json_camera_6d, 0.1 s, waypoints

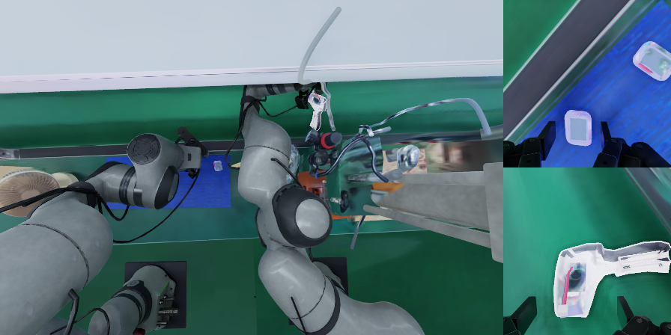R 237 -282 810, 46 24 85, -33 94 -9, 88. L -245 -11 776, -2 8 100, 71 70 -4, 54. Camera 797, 1 -8 -100
{"right": {"position": [0.237, -0.282, 0.810], "rotation": [0.821, 0.244, -0.516, -0.333, 0.939, -0.086], "gripper": 0.088}, "left": {"position": [-0.245, -0.011, 0.776], "rotation": [0.702, -0.708, 0.076, 0.712, 0.701, -0.040], "gripper": 0.054}}

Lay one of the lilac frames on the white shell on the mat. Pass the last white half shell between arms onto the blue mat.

{"right": {"position": [0.239, -0.281, 0.813], "rotation": [0.823, 0.238, -0.516, -0.325, 0.942, -0.085], "gripper": 0.035}, "left": {"position": [-0.244, -0.012, 0.780], "rotation": [0.695, -0.715, 0.070, 0.718, 0.694, -0.046], "gripper": 0.001}}
